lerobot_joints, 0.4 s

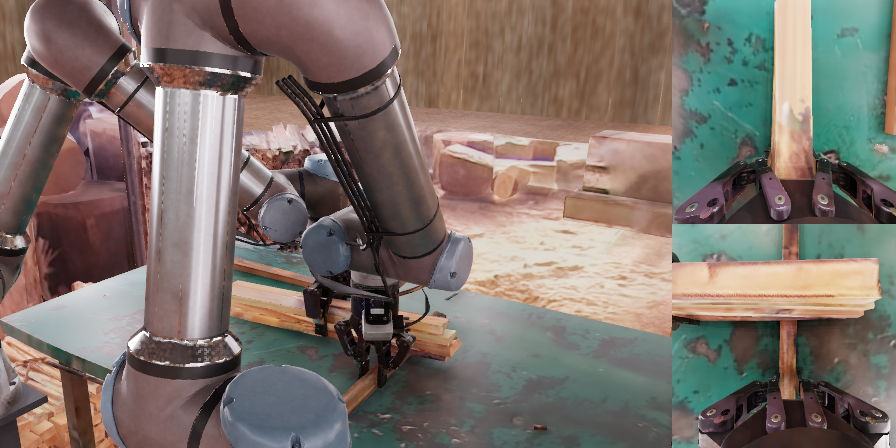R joints 91 -80 133 -144 -90 179, 406 -166 19, 0 0 -100, 6 -100 0, 27. L joints 46 -62 105 -134 -91 44, 517 -7 24, 0 -3 -100, 100 6 0, 60. Camera -405 -634 570, 79 53 -30, 55 -83 0
{"right_j1.pos": 91.4, "right_j2.pos": -79.9, "right_j3.pos": 133.4, "right_j4.pos": -144.2, "right_j5.pos": -90.2, "right_j6.pos": 178.6, "right_grip.pos": 31, "left_j1.pos": 46.2, "left_j2.pos": -61.8, "left_j3.pos": 104.7, "left_j4.pos": -133.9, "left_j5.pos": -90.8, "left_j6.pos": 43.5, "left_grip.pos": 69}

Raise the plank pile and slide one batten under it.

{"right_j1.pos": 91.4, "right_j2.pos": -81.9, "right_j3.pos": 132.7, "right_j4.pos": -141.4, "right_j5.pos": -90.2, "right_j6.pos": 178.6, "right_grip.pos": 64, "left_j1.pos": 46.2, "left_j2.pos": -63.2, "left_j3.pos": 104.1, "left_j4.pos": -131.9, "left_j5.pos": -90.8, "left_j6.pos": 43.6, "left_grip.pos": 100}
